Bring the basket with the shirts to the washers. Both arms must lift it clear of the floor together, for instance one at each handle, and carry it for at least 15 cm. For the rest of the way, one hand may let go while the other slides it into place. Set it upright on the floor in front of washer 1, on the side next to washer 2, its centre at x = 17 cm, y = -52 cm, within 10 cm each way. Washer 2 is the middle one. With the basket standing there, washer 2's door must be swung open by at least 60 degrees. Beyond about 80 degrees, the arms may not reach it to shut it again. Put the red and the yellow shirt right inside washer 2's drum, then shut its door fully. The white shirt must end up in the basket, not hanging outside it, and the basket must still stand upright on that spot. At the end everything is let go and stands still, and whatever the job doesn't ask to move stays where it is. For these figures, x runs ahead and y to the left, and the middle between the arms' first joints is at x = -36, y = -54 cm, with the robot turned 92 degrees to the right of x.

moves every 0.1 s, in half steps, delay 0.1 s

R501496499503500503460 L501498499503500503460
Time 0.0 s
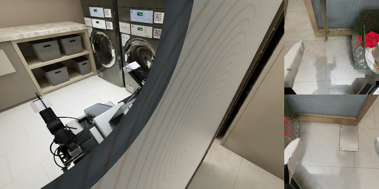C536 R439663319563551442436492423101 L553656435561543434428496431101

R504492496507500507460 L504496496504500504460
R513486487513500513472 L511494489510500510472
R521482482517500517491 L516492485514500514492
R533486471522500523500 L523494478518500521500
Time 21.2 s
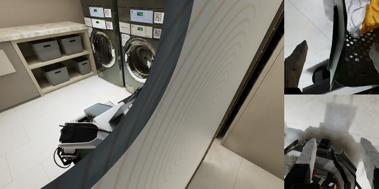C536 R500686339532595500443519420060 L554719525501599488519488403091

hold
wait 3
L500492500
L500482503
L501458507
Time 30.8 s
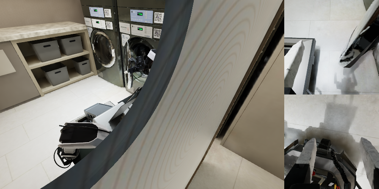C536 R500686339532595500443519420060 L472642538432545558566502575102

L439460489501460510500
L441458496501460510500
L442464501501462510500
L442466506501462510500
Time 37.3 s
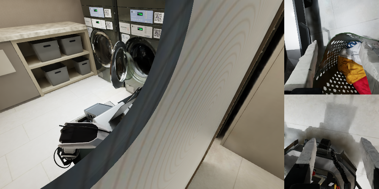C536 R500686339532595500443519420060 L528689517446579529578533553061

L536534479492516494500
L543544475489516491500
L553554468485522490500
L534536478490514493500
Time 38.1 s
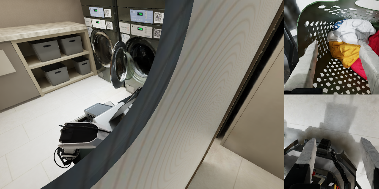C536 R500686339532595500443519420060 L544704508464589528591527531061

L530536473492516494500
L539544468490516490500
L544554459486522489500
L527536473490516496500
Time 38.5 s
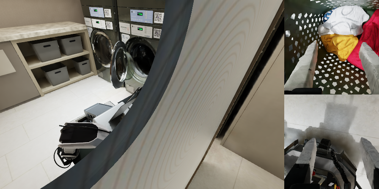C536 R500686339532595500443519420060 L552712504474593526596522519061

L526536472490514496500
L536544468489516489500
L541554459486522489500
L522534471492514494500
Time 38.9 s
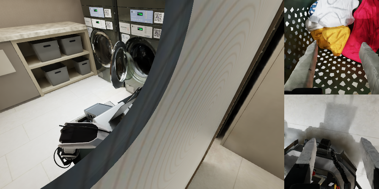C536 R500686339532595500443519420060 L559719499482596523598517509061

L524536471492514494500
L533544465490516490500
L537552458486520489500
L523536469490514493500
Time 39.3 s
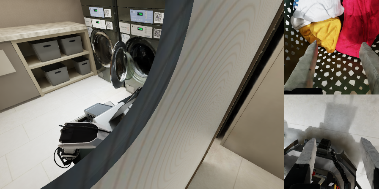C536 R500686339532595500443519420060 L565727494490598519599510498061

L517528475493512496500
L520528475492512494500
L520528475492510494500
L514524480494508494500
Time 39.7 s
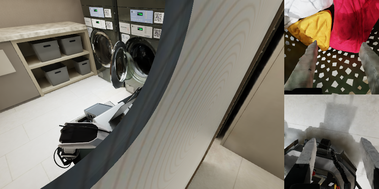C536 R500686339532595500443519420060 L570733488498599514599504487061

L513520482496508496500
L509516483496506499500
L503510489
L506508492496504499500
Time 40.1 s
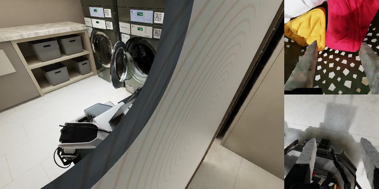C536 R500686339532595500443519420060 L572737486501599512599501483061

L506510489497504497500
L507512487497504497500
L506512486496506499500
L504508490
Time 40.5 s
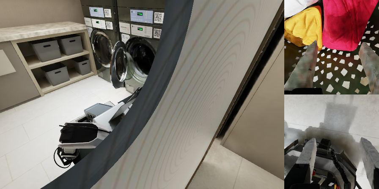C536 R500686339532595500443519420060 L574738484503599510598499481061

L504506493
L501502496
L499502496
L499502496
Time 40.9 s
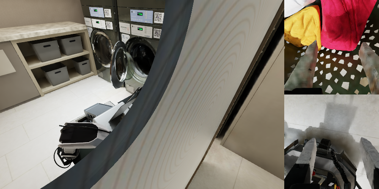C536 R500686339532595500443519420060 L574739483503600509598499480061

L499502496
hold
hold
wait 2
L501520501499500499471
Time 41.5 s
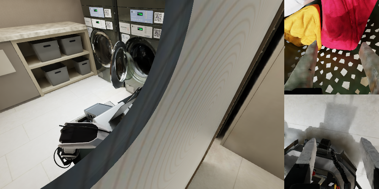C536 R500686339532595500443519420060 L574739483503600509598499480061

L504540504500500500471
L501560507500500503482
L501562507
L501556507
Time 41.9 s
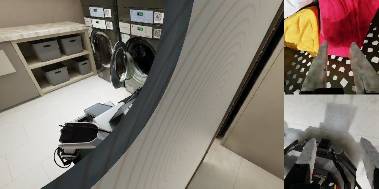C536 R500686339532595500443519420060 L575747484503600508598499480032

L499534504
L501526504
L501526504
L504526504
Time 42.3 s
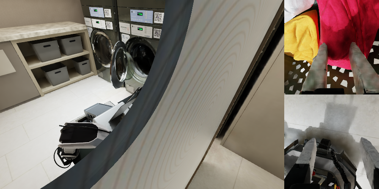C536 R500686339532595500443519420060 L575754484502600508598499480032

L500524503
L501518504
L503516503
L501516504
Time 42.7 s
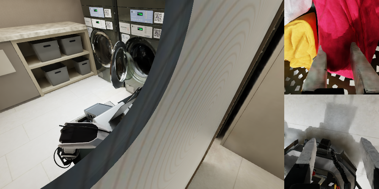C536 R500686339532595500443519420060 L575758485502600508598499480032

L503516503
L501514504
L501508501
hold
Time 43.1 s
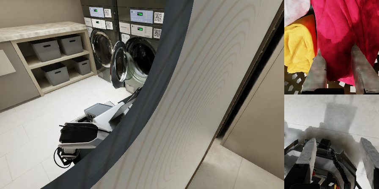C536 R500686339532595500443519420060 L575761485502600508598499479032

hold
hold
hold
L501500501501498499469
L501500501501498499469
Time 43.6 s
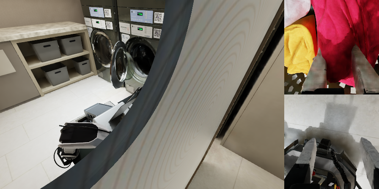C536 R500686339532595500443519420060 L575761485502600508598499480032

L500500500500500500482
L500500500500500500491
L499500501500500500491
L499500501500500500491
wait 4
L500492500
L500486500
L503462500
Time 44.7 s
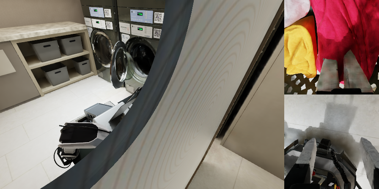C536 R500686339532595500443519420060 L575761485503600509598499480010

L503442500
L508412503
L507394501
L506378500504502499492
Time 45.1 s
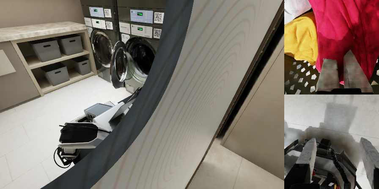C536 R500686339532595500443519420060 L575750485502600508598500479010

L507372499507504499492
L500370494508508500492
L497372494510510499492
L493372496514510497492
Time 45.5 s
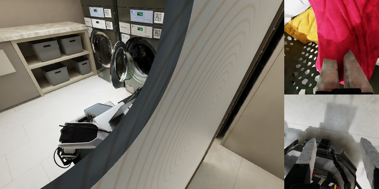C536 R500686339532595500443519420060 L575729484501599511597502475010

L489372497514510497492
L489372500516512496492
L486374505517510495492
L484376513518510493492
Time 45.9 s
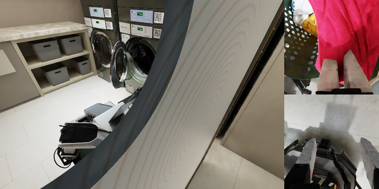C536 R500686339532595500443519420060 L570703483501598520594506466010

L480376520520510492492
L471384534521508493492
L466390545524506496492
L453404560525500497492
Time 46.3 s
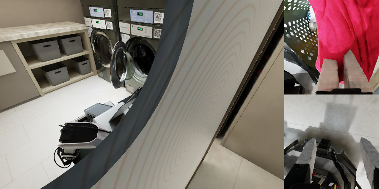C536 R500686339532595500443519420060 L565681487504595531590509458010

L448412570525498497492
L450434569521494499492
L454450565518492499492
L458460560514494500492
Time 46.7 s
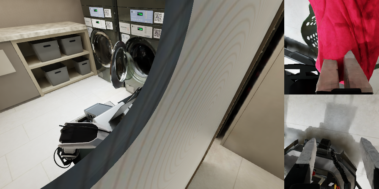C536 R500686339532595500443519420060 L556667499505590544589516457010

L473474541508494500492
L471476542508496500492
L464474552510500502492
L455468563514498500492
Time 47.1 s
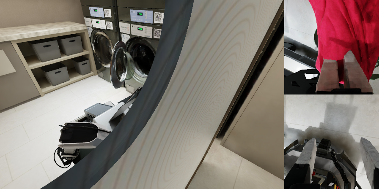C536 R500686339532595500443519420060 L549663507503587548589520458010

L468478545510496499492
L468480545508496500492
L463478553511500503492
L455474566513498502492
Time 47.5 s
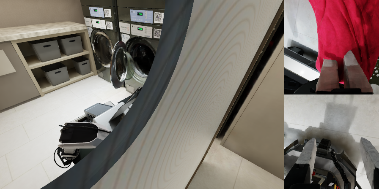C536 R500686339532595500443519420060 L542659516502585553588524460010

L467482543508498500492
L467482546508498500492
L461480555511502500492
L453476569513500502492
